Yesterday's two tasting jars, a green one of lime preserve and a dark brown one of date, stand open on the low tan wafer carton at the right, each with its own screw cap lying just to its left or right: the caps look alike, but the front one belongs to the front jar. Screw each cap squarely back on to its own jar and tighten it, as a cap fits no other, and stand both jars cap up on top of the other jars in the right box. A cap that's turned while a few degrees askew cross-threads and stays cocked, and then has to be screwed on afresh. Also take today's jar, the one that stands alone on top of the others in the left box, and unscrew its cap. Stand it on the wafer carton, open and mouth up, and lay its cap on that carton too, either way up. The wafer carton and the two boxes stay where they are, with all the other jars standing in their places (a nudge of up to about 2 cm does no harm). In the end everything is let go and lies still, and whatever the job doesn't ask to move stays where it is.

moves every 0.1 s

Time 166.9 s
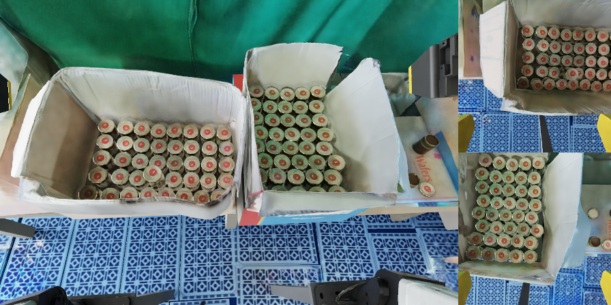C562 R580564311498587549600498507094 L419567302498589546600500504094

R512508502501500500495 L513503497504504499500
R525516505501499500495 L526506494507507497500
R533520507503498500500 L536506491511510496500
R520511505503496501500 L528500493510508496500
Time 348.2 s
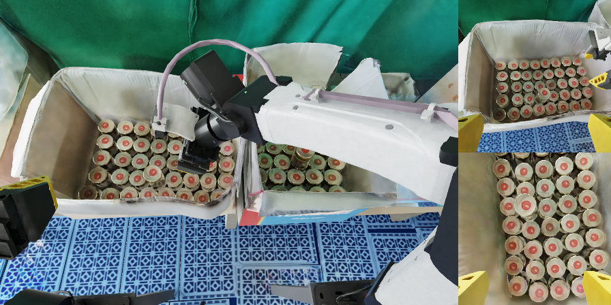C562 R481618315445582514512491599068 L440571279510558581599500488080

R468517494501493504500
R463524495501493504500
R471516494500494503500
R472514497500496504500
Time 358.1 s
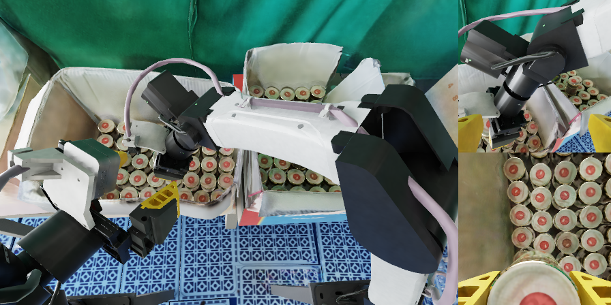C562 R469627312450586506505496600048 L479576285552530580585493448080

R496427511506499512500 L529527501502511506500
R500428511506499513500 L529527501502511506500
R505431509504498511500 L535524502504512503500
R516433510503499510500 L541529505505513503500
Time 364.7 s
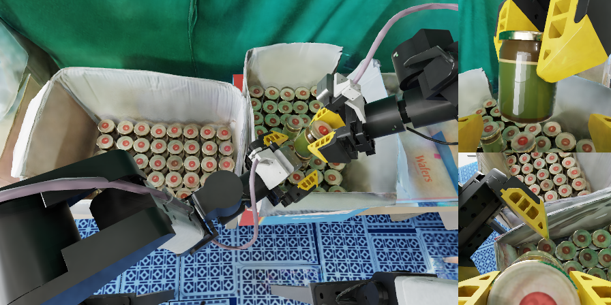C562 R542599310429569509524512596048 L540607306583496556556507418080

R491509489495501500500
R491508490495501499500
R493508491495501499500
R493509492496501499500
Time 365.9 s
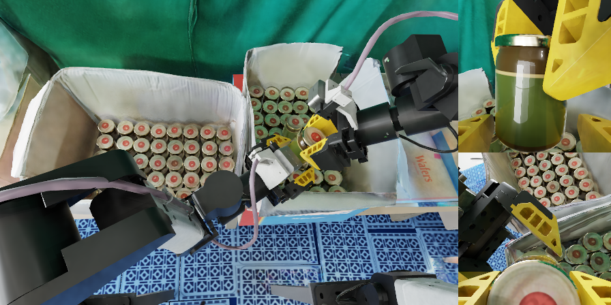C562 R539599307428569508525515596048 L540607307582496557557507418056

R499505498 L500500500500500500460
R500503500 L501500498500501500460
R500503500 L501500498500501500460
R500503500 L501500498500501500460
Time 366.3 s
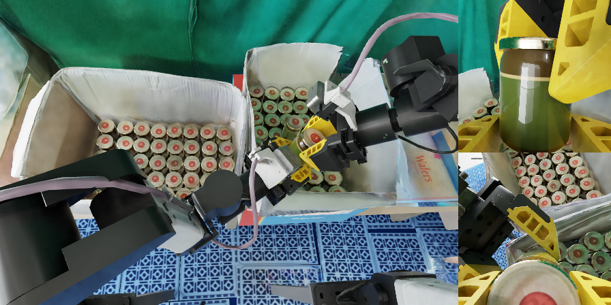C562 R539600306428569508525515596048 L540607307582496557557507418048

R500503500 L501500498
R500503500 L501499498
R500503500 L501499498
R500503500 L501499499
R500503499
R500502499
R500502500 L501499499
L501498499
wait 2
L500498499
L500498499
L500498499
R500501499499500499514 L500498500
R500501499499500499506 L500498500
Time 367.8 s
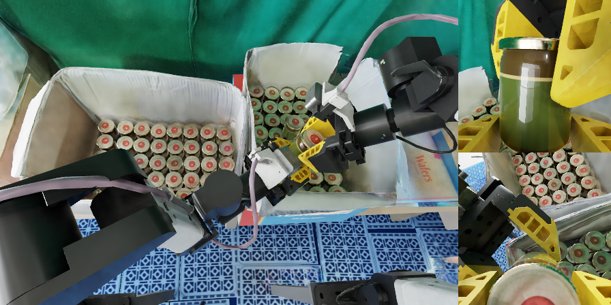C562 R538601306429570506524516596054 L540608306583497556556507417049

L500498500
R503498501 L499498501
R502498501 L498498502
R502498501 L498498503
R502498501 L498498503
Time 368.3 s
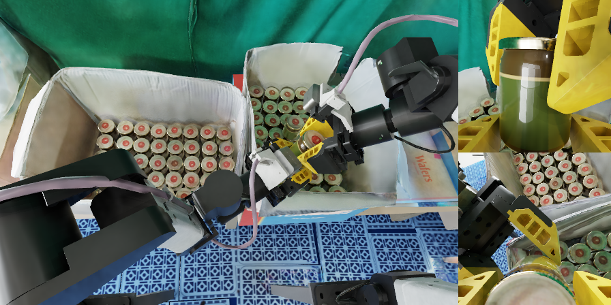C562 R538601306429570506524516596054 L540608306583497555555507417049

R501498501500501500511 L499498502
R501498501501501501511 L499498501
R501498501501501501506 L499498502
R501498500 L499498501
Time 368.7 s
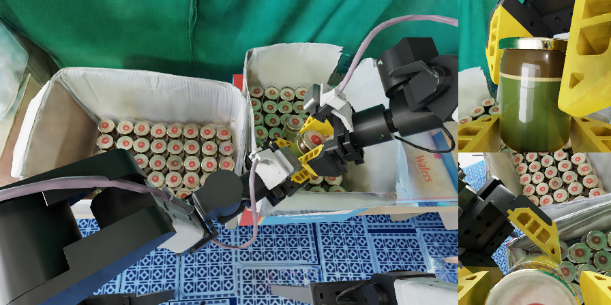C562 R538601306429570506524516596064 L540608306583497556556507417049

L499498501
hold
R501496500497503494500
R502493499493506488500
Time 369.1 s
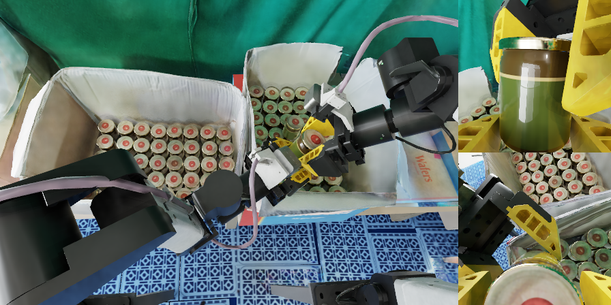C562 R539601306431572505527519595064 L540608306583497556556507417049

R505490502491508482500
R505488506492509479500
R506491508491510478500
R507495508489510477500
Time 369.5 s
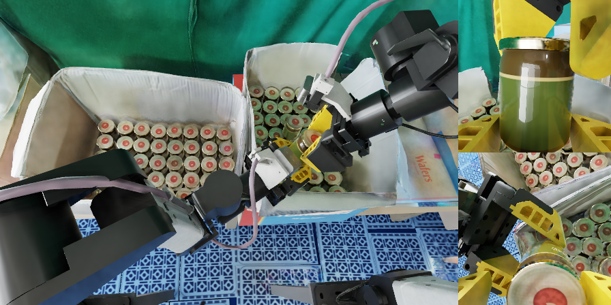C562 R540596305446584500537524590064 L540607306583496556556507417049

R508496508489511477500
R508495508490511477500
R508494508491511476500
R508494508491510476500
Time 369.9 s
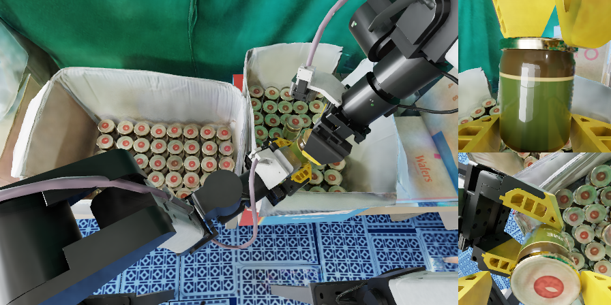C562 R541594304465593491551527582064 L540607306583496556556507417049

R506496508489527481500
R505499508488544486500
R503500507486558489500
R501500506484564490500
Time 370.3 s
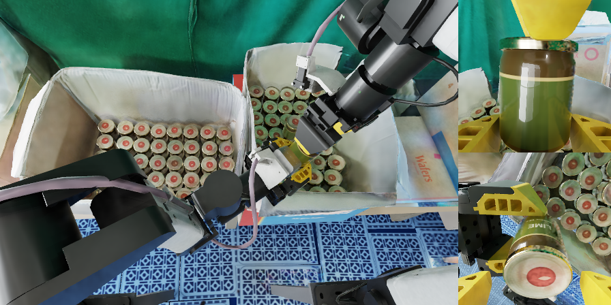C562 R543593304474596489582528550064 L540607306583496556556507417049

R500499505489547493500
R500499505494528495500
R500499505498513496500
R500499505500506497500
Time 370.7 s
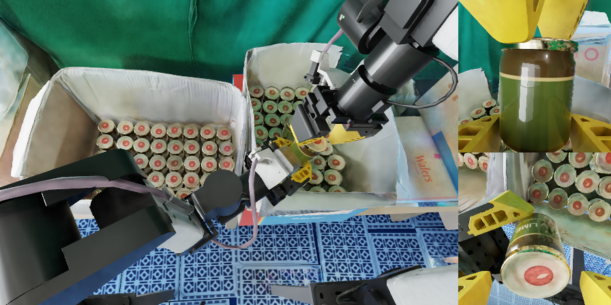C562 R542593304474596489594528519064 L540607306583496556556507417049

R500499505500502497500
R500499505
R499500504
R500501503
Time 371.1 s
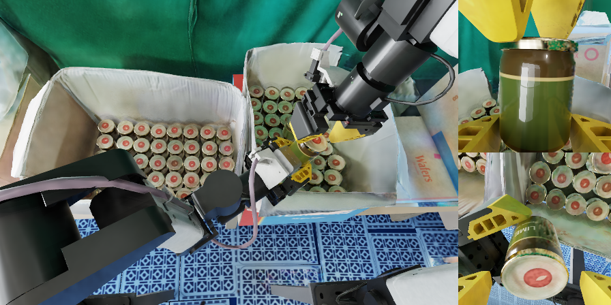C562 R542593305475596490595526517064 L540607306583496556556507417049

hold
hold
hold
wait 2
R498502499503501503500
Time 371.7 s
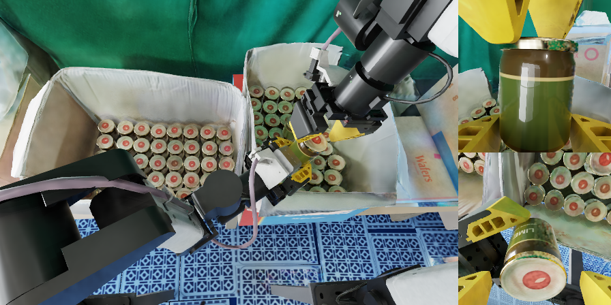C562 R543593305476597490595525517064 L540607306583496556556507417049

R498504499506502505500
R498506496505501505500
R498504493502501504500
R498502494501501503500
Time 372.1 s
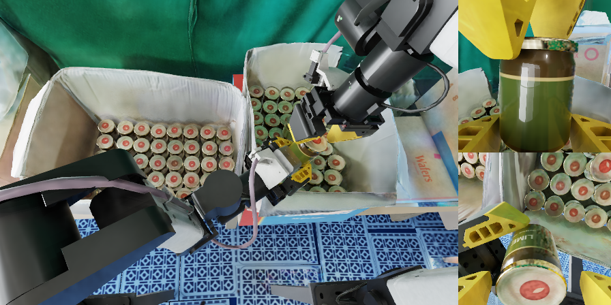C562 R542595306475597494595526518064 L540607306583496556556507417049

R498501495500501503500
R498500495500501503494
R498500495501501503494
R498500495501501503500
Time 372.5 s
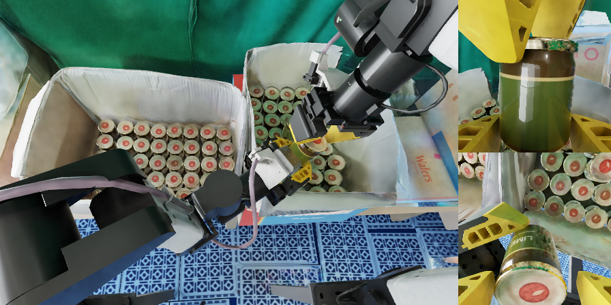C562 R542595305475597494595526518059 L540607306583496556556507417049

R498500495500501503500
R498498496
R499499497
R500500498500501501460
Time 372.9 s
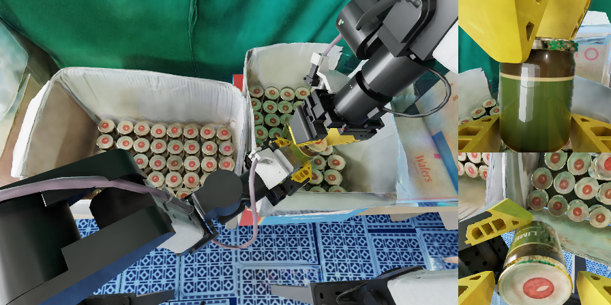C562 R542595304473596494594528518054 L540607306583496556556507417049

R500500500500501501460
R500500500500500500460
R500500500500500500460
R500500500500500500460
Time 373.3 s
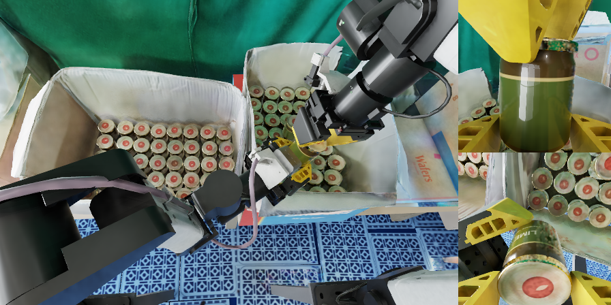C562 R542595304473596494594528518048 L540607306583496556556507417049

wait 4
R500500500502492501490
R500500500505485501490
R499500500507477501490
R499500500508473501490
R500500500509470501490
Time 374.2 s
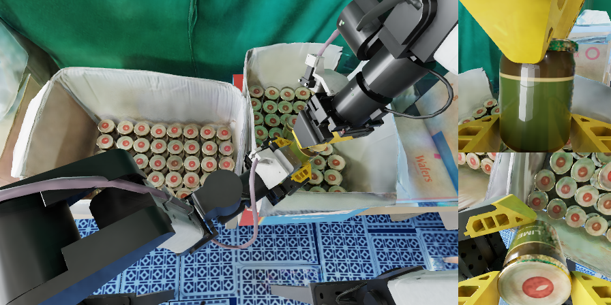C562 R542595304472596495590528534048 L540607307583496556556507418049

R500500500509469501490
R500499500509469501490
R500499500509469501490
R500499500509469501490
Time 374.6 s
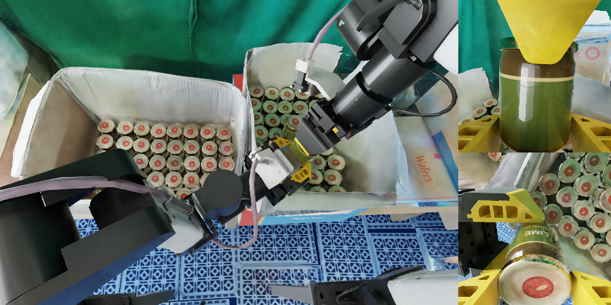C562 R542595305473596495576525560048 L540607307583496556556507418049

R500499500509470501490
R500499500509470501490
R500499500509470501490
R500499500509469501490
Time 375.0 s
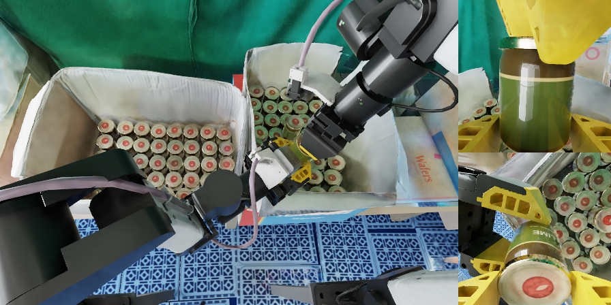C562 R542595305473596495557521580048 L540607307583496556556507418049

R500499500509469501490
R500499500509470501490
R500499500509470501490
R500499499509470501490
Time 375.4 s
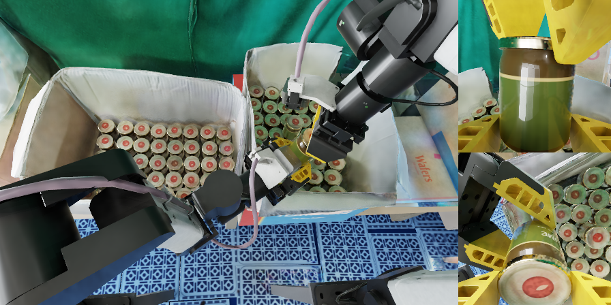C562 R542595306473596495533514593048 L540607307583496556556507418049

R500499499509470501490
R500499499509470501490
R500499499509470501490
R500499499509470501490
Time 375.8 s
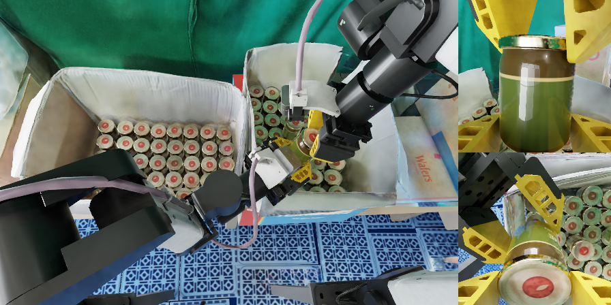C562 R542595306473596495507507600048 L540607307583496556556507418048

R500499499509469501490
R501497499506477500490
R501495499504485500490
R503488500502492500490
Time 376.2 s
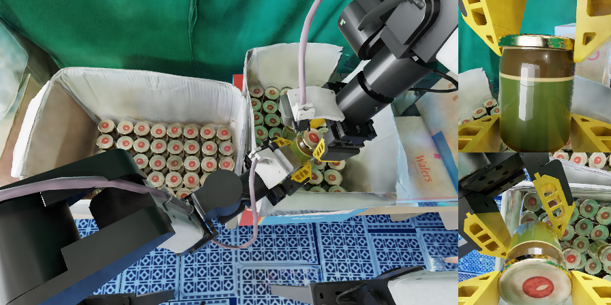C562 R542595306473596496487501599048 L540607307583496556556507418048

R505481502502495500490
R503483502502496500490
R501489504502497500490 L500502500
R501495503 L500502500
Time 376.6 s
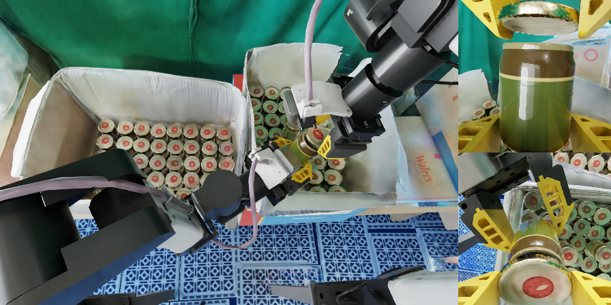C562 R542591306473596496485500599048 L540607306583495556556507417048

R501495503
R501496503
R501496503
R501498503
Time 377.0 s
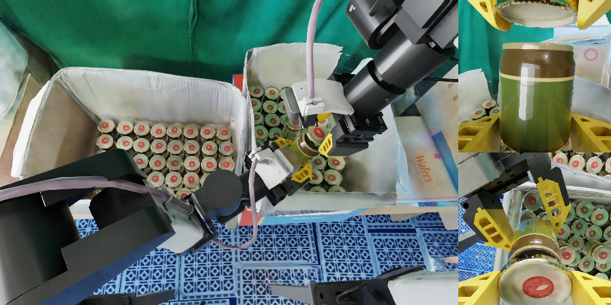C562 R542590306472596497484499599048 L540607306583496556556507417048

R501500502
R501502502
R501502501
hold
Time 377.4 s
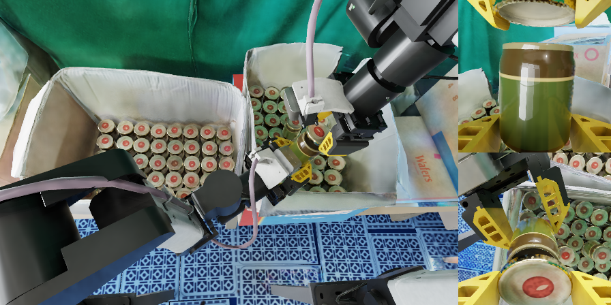C562 R542590307473596496483499599048 L540607306583496556556507418048

hold
hold
R516499503500504499490
R530498505500508498490
R535498507501509498490
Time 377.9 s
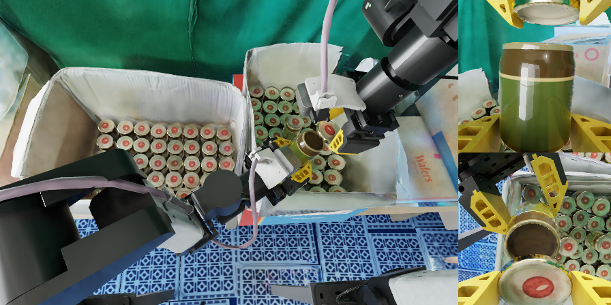C562 R548590308473596497490501599048 L540607306583496556556507418048

R537500507502508497490
R539502506502509496490
R542504506501510496490
R529504502501506496490
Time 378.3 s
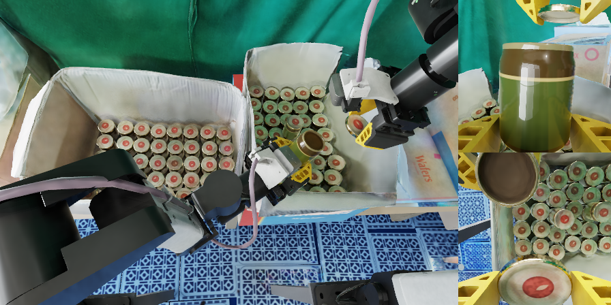C562 R561590311475597501503499600048 L540607306583496556556507418048

R530505502500506496490
R534507503500507496490
R542508505500510496490
R530508503499507496490
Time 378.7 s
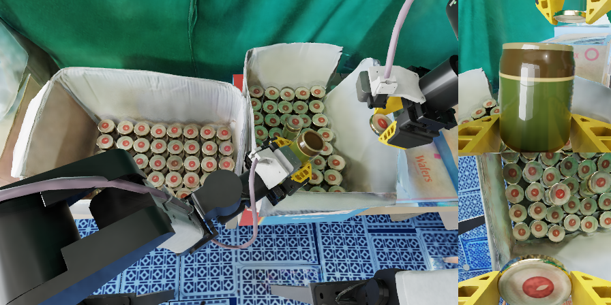C562 R573591312478597504513499599048 L540607306583496556556507418048

R530509504499507496490
R534508506500508496490
R542509508501510495490
R531506507501507496490
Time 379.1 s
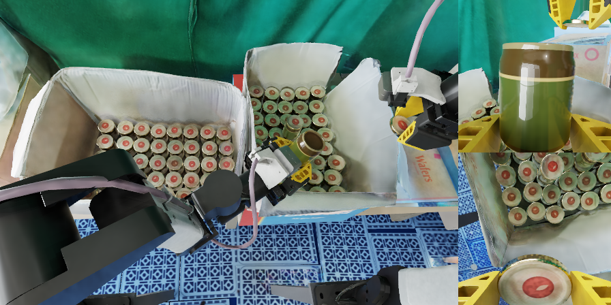C562 R584593313480598504524500597048 L540607306583496556556507418048

R531504508501507496490
R535504509501508496490
R543506510501510495490
R531506507501507495490
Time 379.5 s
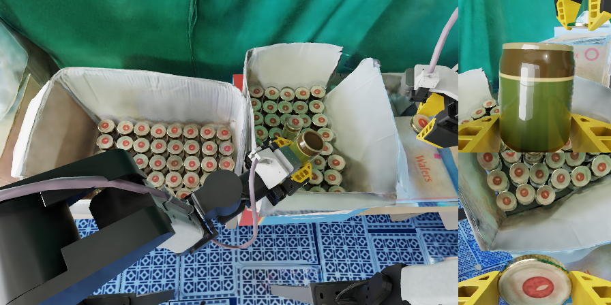C562 R595595315483598507534500594048 L540607306583496556556507418048

R531505507501507495490
R535505508501508495490
R544506510501511495490
R533506507500508496490
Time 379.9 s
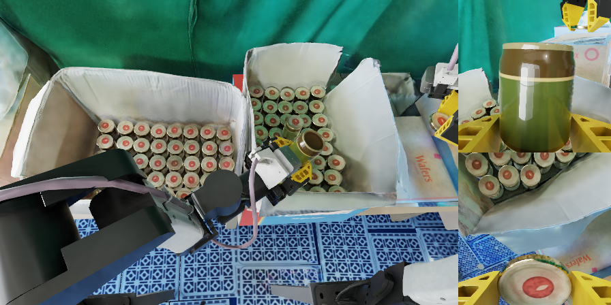C562 R606596317487599509543498590048 L540607306583496556556507418048

R532507507500508496490
R535507508500510495490
R543509509500512495490
R532508506500510496490
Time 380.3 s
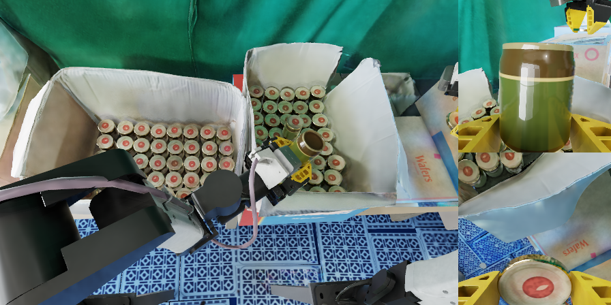C562 R617599319490599510552497586048 L540607306583496556556507418048

R531510506500510496490
R534512507499512496490
R542515508499515495490
R531513505498512496490
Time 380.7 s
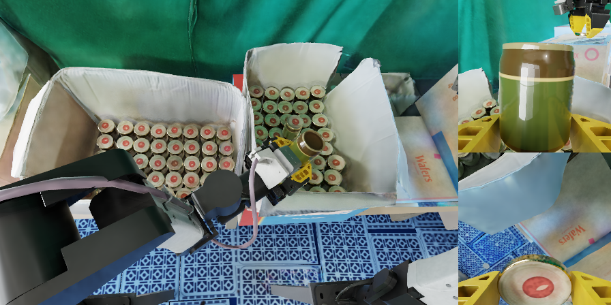C562 R628603321494599510561496579048 L540607306583496556556507418048

R529516504498512497490
R531518506498513496490
R537524506498516496490
R527520503497512497490
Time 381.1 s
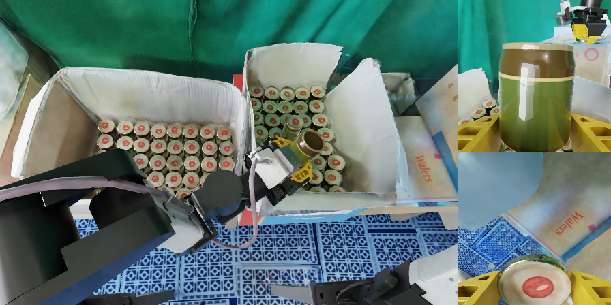C562 R637609322497600509570496572048 L540607306583496556556507418048

R524523502497512498490
R524526505497513497490
R528533505497515498490
R521526501496513498490
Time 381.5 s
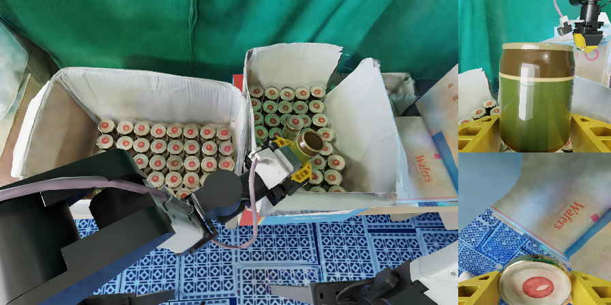C562 R644618323498600506577498564048 L540607306583496556556507418048

R518528500496512498490
R518530502497513498490
R519538502496514498490
R514531499496511499490
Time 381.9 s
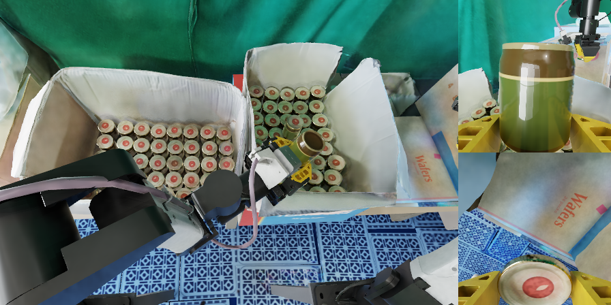C562 R649628323498600503583500555048 L540607306583496556556507418048

R513531499496511499490
R513533500497510498490
R515541500496511498490
R510533497496509499490
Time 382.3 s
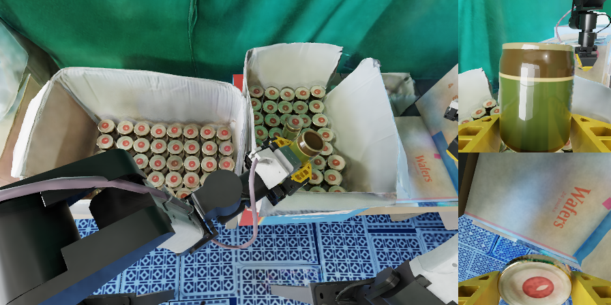C562 R652639324498600501588501548048 L540607306583496556556507418048

R507534496496508500490
R508536498498507499490
R507544497497507499490
R502537493496506500490
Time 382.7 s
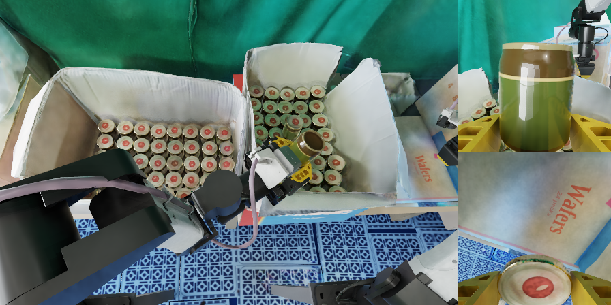C562 R656649325499600501590500543048 L540607306583496556556507418048

R498539490495504501490
R497542490496503500490
R497551489496503501490
R493542487495503502490
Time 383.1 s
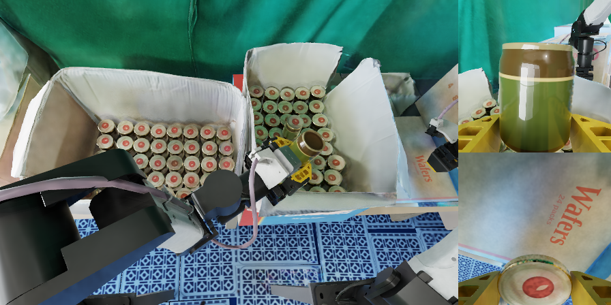C562 R656660325500600500591500542048 L540607306583496556556507418048

R493541487495502502490
R496537490497502500490
R496538490497502500490
R493535487496502502490
